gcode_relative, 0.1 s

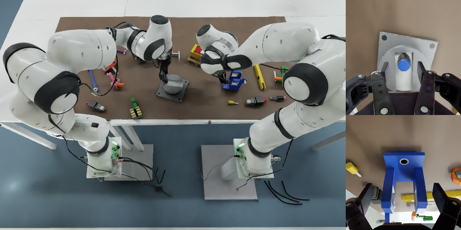R 359 -270 80, -8 -49 -87, 99 -14 -1, 88. L 337 68 118, -2 -1 -100, 99 -14 -2, 50. Camera -294 6 982, 42 2 -91, 1 -100 -2

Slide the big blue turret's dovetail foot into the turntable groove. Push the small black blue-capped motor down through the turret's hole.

T1 G91 G1 X0.0 Y0.0 Z0.0 A0.0 B0.0 C0.0 S88.7
T2 G91 G1 X0.0 Y0.0 Z0.0 A0.0 B0.0 C0.0 S49.8
